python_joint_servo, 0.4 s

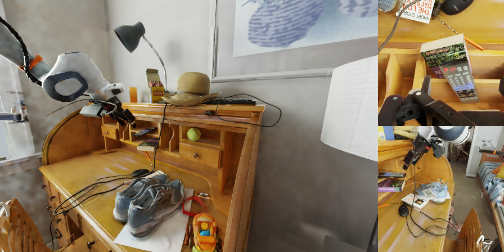R joints 7 -1 -3 -134 13 169 -16, 639 28 306, 57 7 -82, -12 99 0, 87. Camera 311 -596 437, 78 59 -19, 61 -80 1
arm.servo_j([0.115, -0.011, -0.058, -2.340, 0.223, 2.945, -0.280])
arm.gripper.move(0.087)

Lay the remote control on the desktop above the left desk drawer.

arm.servo_j([0.105, 0.087, -0.060, -2.212, 0.521, 2.839, -0.714])
